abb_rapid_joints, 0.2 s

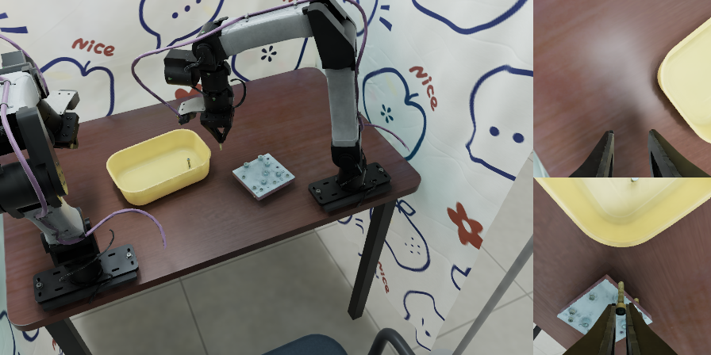R joints 55 100 81 -71 0 -7, 179 -52 128, -1 -2 -100, 89 -46 0, 7. L joints 0 66 53 -56 11 25, 252 276 164, 37 -20 -91, -47 -88 0, 24. Camera -623 190 828, 64 -29 -71, -41 -91 0
T_ROB_R: MoveAbsJ [55.4,100.1,80.6,-71.2,0.2,-7.0], vmax, fine, tool0;
T_ROB_R: g_MoveTo 6.7;
T_ROB_L: MoveAbsJ [-0.1,65.5,53.3,-55.8,11.4,25.5], vmax, fine, tool0;
T_ROB_L: g_MoveTo 23.6;

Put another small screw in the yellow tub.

T_ROB_R: MoveAbsJ [57.4,115.0,99.5,-75.1,0.0,-3.5], vmax, fine, tool0;
T_ROB_R: g_MoveTo 1.8;
T_ROB_L: g_MoveTo 24.0;
